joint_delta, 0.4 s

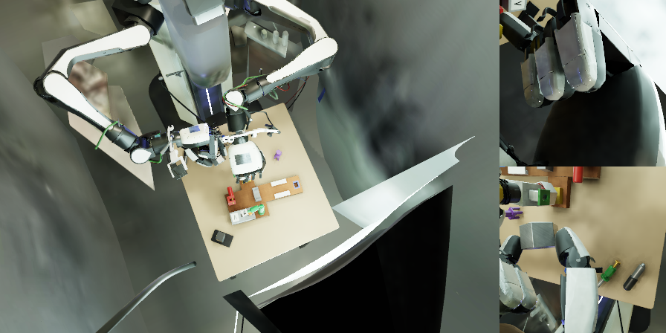R joints -42 -41 46 -53 59 -73, 349 -78 149, 5 42 -91, 10 -91 -41, 37, tips 43 104 67, 46 42 73, 22 75 5, 35 74 -9, 46 75 -28. L joints 6 -86 45 70 74 -12, 405 -4 140, -7 -42 -91, 99 -17 0, 31, tips 39 -102 73, 39 -45 74, 22 -73 14, 36 -74 -2, 51 -73 -16. Camera 766 -135 1452, -26 10 -96, 37 93 0

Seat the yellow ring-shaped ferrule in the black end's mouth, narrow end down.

R695480540305403861485t500501500i500499500 L394610482369424576508t500499500i500500500
